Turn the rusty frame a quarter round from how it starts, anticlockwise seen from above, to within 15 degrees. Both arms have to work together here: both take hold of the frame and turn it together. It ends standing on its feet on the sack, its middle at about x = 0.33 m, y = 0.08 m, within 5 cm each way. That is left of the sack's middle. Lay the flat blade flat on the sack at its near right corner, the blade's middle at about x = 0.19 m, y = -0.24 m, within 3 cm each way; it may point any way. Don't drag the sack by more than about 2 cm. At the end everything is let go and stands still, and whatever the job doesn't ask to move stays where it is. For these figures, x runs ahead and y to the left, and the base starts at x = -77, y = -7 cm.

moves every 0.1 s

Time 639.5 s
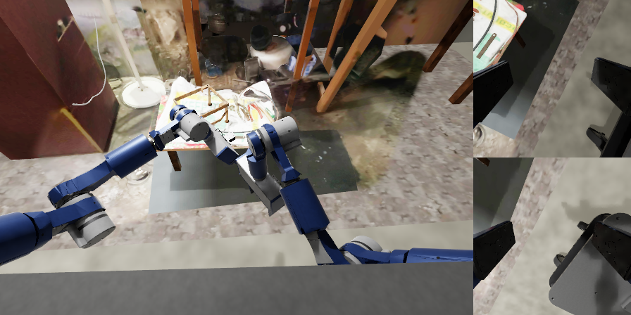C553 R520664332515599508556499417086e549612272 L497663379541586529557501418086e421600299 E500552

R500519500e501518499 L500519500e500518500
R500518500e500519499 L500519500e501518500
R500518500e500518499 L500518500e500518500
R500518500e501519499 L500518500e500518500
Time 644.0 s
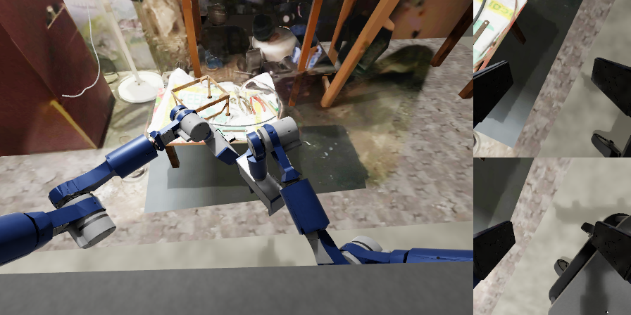C552 R520664332515599509556499417086e549612272 L497663379541586529557501418086e422600299 E500552

B519506500
B519506501
B518506501
B518505501
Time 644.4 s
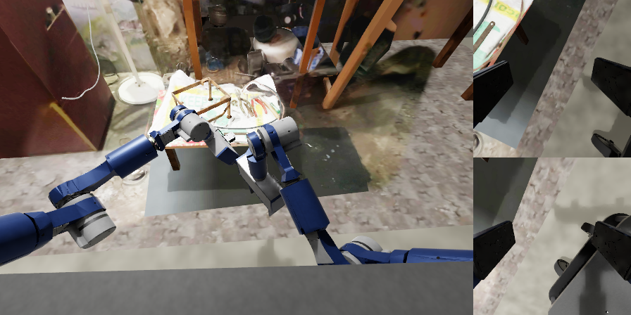C552 R520664332515599509556499417086e549612272 L497663379541586529557501418086e422600299 E500552

B518505501
B518505501
B518506501
B518506501
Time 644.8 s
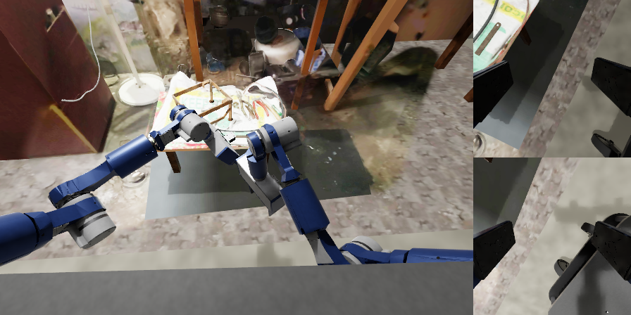C552 R520664332515599509556499417086e549612272 L497663379541586529557501418086e422600299 E500552

B518506501
B518506501
B518506501
B518506501
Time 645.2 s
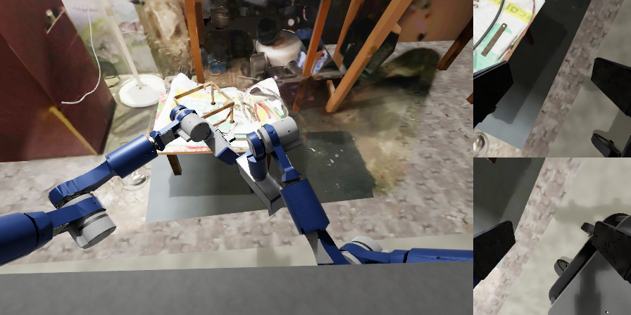C552 R520664332515599509556499417086e549612272 L497663379541586529557501418086e422600299 E500552

B518506501
B518505501
B519505501
B519505501
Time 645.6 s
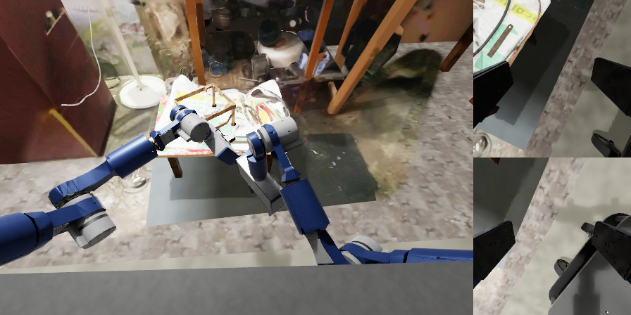C552 R520664332515599509556499417086e549612272 L497663379541586529557501418086e421600299 E500552

B519506501
B518506501
B518506501
B518506501
